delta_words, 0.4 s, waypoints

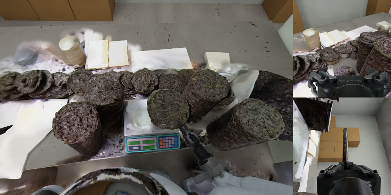R 145 693 242, -53 -4 85, 1 -100 -4, 9. L -611 651 243, 40 58 71, 87 0 -50, 102. Camera 1097, 0 88 47, 100 0 0

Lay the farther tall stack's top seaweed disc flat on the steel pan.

R left 54 down 90 near 10 tipnear 1 ccw 4 close 2
